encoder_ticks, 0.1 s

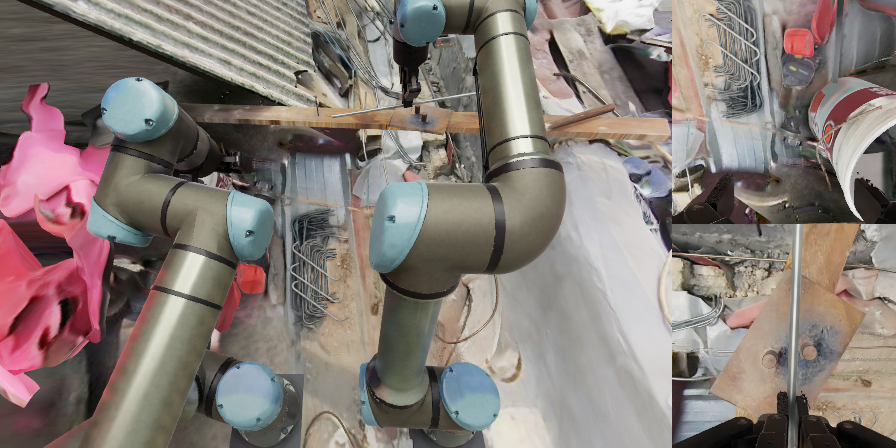R joints 87 -72 58 -79 -96 -98, 629 -133 497, 2 -11 -99, -99 -10 -1, 7. L joints 73 -126 112 -104 -81 -14, 379 279 515, 49 2 -87, -1 100 2, 88. Camera -119 36 1050, 57 1 -82, 0 -100 -1
3039,1233,2708,1152,957,933,7,2884,613,3322,861,1123,1891,88

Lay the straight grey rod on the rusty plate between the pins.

3039,1232,2713,1147,957,933,0,2884,613,3322,861,1123,1891,88
